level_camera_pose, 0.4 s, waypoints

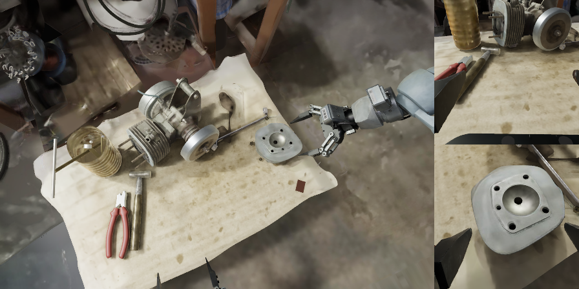R 211 706 265, -74 67 -9, -12 1 99, 93. L -71 646 -42, -29 23 93, 96 2 29, 101. Camera 767, 0 94 33, 100 0 0
R553676316426567491488501599093 L482662240471523593596502529101

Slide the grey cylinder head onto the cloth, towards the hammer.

R550682316426567491488501599094
